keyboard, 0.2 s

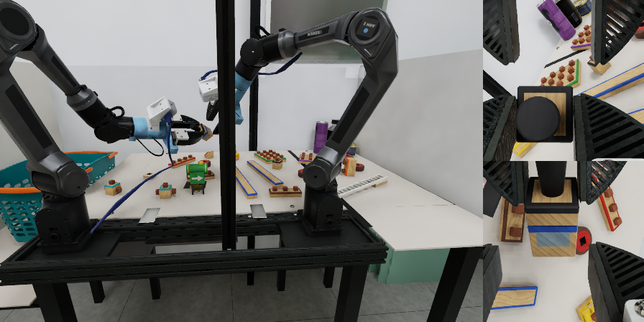R -84 115 723, -50 77 39, -38 -60 70, 50. L -135 131 716, 82 13 55, 37 61 -70, 31. Camera 318, 0 31 95, 100 0 0

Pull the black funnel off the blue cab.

R> w1 x1 L> x31
